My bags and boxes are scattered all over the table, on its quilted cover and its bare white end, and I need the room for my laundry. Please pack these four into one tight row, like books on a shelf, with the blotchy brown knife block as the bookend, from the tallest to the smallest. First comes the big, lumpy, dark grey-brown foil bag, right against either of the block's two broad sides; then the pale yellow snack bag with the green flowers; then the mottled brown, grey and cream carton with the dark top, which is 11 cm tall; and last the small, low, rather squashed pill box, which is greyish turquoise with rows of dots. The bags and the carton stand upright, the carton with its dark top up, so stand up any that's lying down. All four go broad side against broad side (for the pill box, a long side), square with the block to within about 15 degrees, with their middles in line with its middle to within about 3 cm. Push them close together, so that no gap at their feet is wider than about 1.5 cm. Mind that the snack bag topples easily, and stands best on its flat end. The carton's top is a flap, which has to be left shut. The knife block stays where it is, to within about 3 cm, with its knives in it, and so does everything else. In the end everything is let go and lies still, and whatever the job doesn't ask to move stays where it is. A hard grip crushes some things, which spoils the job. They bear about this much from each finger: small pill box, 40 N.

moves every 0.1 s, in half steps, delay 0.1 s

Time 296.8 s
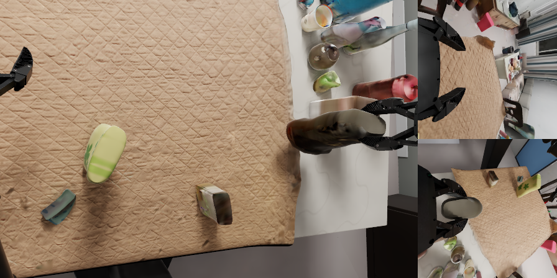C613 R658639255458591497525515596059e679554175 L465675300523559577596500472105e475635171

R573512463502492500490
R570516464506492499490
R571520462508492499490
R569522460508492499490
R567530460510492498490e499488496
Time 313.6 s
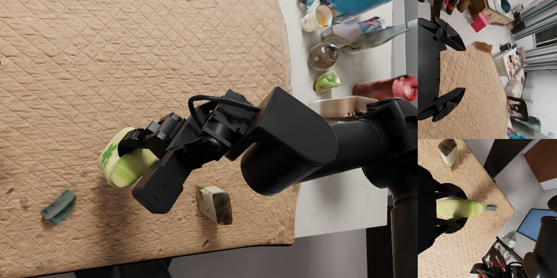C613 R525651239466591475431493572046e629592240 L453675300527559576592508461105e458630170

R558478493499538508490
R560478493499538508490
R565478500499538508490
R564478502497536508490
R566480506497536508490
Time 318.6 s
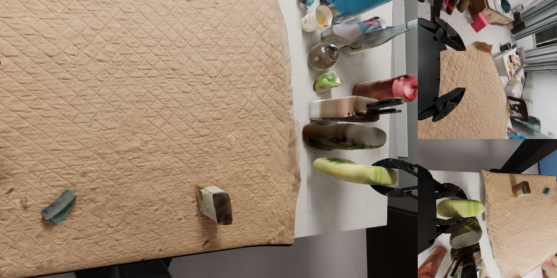C613 R688658223462592506512499599046e672580149 L453675300527559576592508461105e458630170

R501522508
R501524506
R501520504
R504518503
R503516505
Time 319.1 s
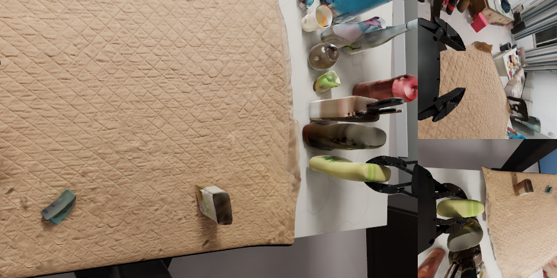C613 R688663224462592506512499599046e673580152 L453675300527559576592508461105e458630170

R501516504
R501516504
R502510500
R502504498
hold
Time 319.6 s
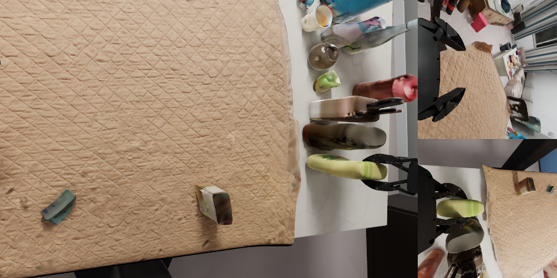C613 R688666225462592506512499599046e674580154 L453675300527559576592508461105e458630170

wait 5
R500510502
R501518504
R502514502
R501506506
R502502512
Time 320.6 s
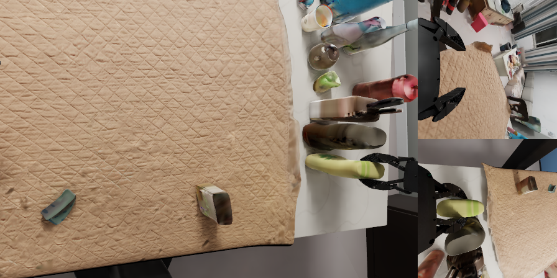C613 R689669226462593506512499599046e674580156 L453675300527559576592508461105e458630170

R500500512
R499502506
R500504502
R500502502502500500514
R500500502502500500507
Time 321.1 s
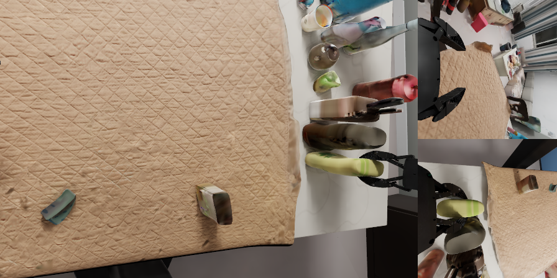C613 R689669227463593506512499599046e675580157 L453675300527559576592508461105e458630170

R500500502500500500505
hold
hold
hold
R499500492500500500514
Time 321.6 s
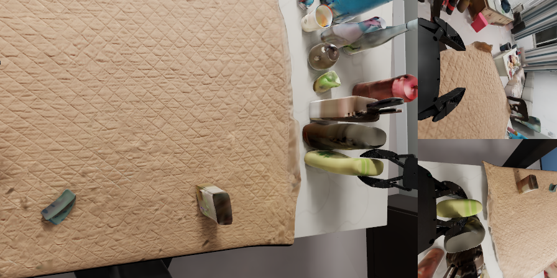C613 R689669228463593506512498599052e675580157 L453675300527559576592508461105e458630170

R498500486500500500514
R498502488500500500511
R499502494
hold
hold
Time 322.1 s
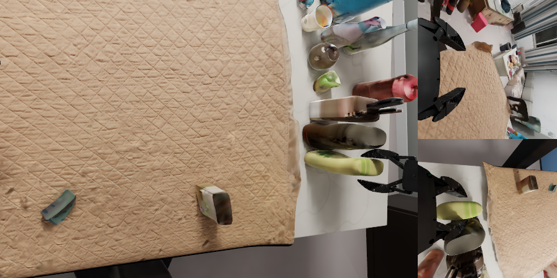C613 R688669226462592507512498599065e674580155 L453675300527559576592508461105e458630170

hold
R509476497
R518452499
R520432501502500500511
R512456500500500500511e497502493 Le498500502
R510452500502498502509
R477470503501494506512
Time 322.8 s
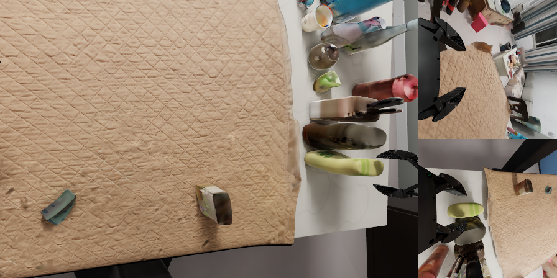C613 R692657225461592505511499599076e674580154 L453674300527559576592508461105e458630170

R448492512502492510509
R428514507500490512514
R428518505500490512510
R428518505502490512512
R429518503502488512509
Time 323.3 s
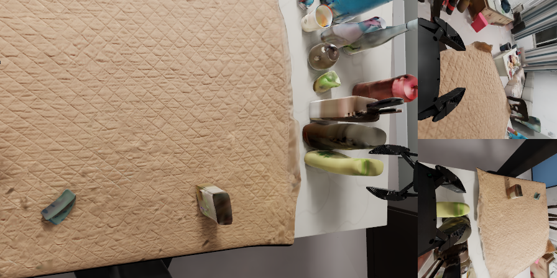C613 R678658227454589504504498600091e673581153 L453675300527559576592508461105e458630170

R427518499502486512510e502496502
R428518497504486515507e503496505
R429518485504484515507
R430518479504484515500
R431516477508484515500
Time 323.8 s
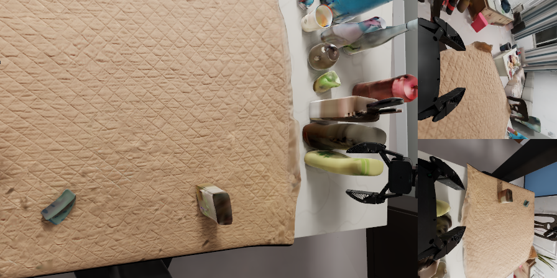C613 R661662226443582500492494600103e673581153 L453675300527559576592508461105e458630170

R431516473508482515500
R434518470508484515500
R436518470506486515500
R436520470504490515500
R435522474502492514500
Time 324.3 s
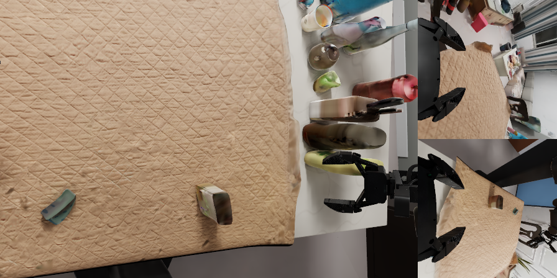C613 R642667218432573497480485597105e671585151 L453675300527559576592508461105e458630170

R435524474500496512500
R435524474498498512500
R435526476494502511500
R437528476493506509500
R437528476493506509500
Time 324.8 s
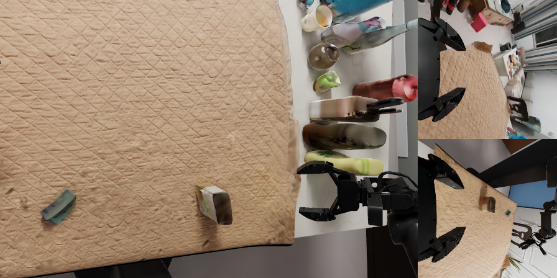C613 R628673213426567495481485597105e669589148 L453675300527559576592508461105e458630170

R435528476493506509500
R435528478493506509500
R435528478493508509500
R461516488497504506500
R465512489497502506500
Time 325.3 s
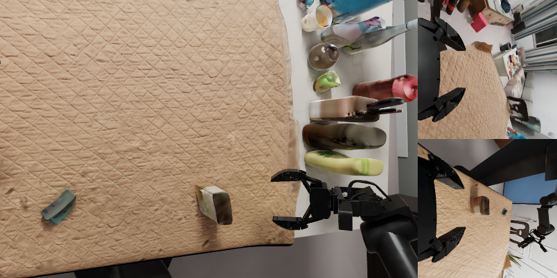C613 R613680207421562496488491599105e664594144 L453675300527559576592508461105e458630170

R463516490497504506500
R460518484495504505500
R477510492
R481506495497502504500
R481508495
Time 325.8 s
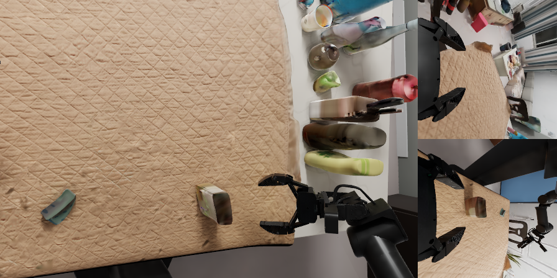C613 R606683204419559496490493599105e662597142 L453675300527559576592508461105e458630170

R479510493497502504500
R482508497
R486506498498502502500
R486506498
R484506496500502502500
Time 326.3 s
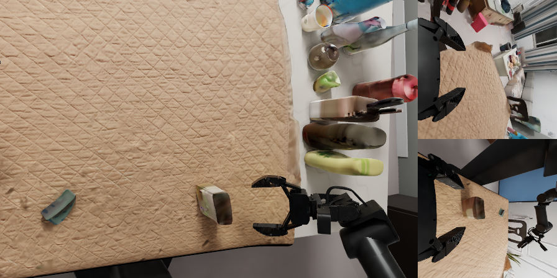C613 R602685203418557496492495600105e660599142 L453675300527559576592508461105e458630170

R484506496
R492502499
hold
hold
hold
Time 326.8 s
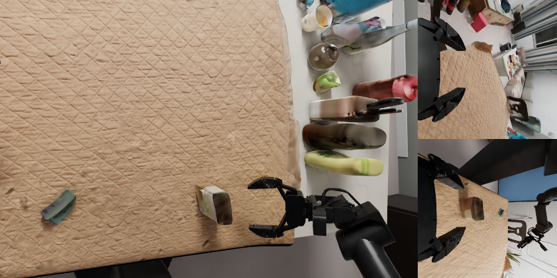C613 R600686202417556497493495600105e658600141 L453675300527559576592508461105e458630170

R481512503
R463522502498500502500
R451526501
R455526501
R464522500
R469518501
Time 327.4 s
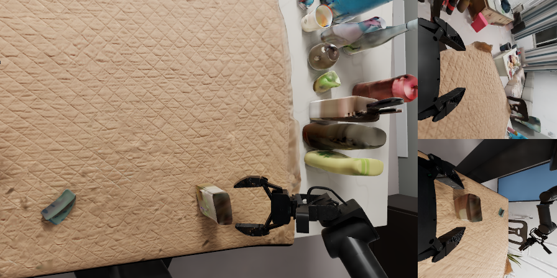C613 R591692202417556496493495600105e655605142 L453675300527559576592508461105e458630170

R474516500
R474516500
R476518498
R474518500
R474518498
